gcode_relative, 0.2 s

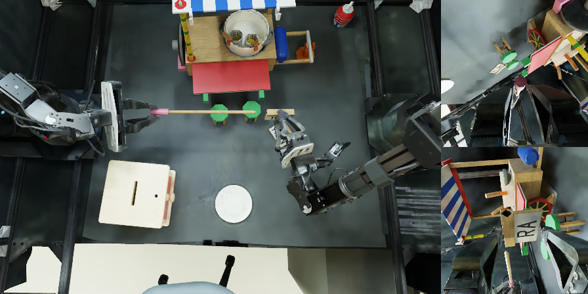R -8 -107 135, 96 27 -12, -12 -1 -99, 49. L -7 192 163, 36 -70 -61, 87 1 50, 14. Camera -239 26 818, 22 1 -97, 2 -100 -1

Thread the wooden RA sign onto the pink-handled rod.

T1 G91 G1 X-0.2 Y4.4 Z0.5 A0.1 B0.1 C-0.1 S38.0
T2 G91 G1 X0.0 Y0.0 Z0.0 A0.0 B0.0 C0.0 S0.0
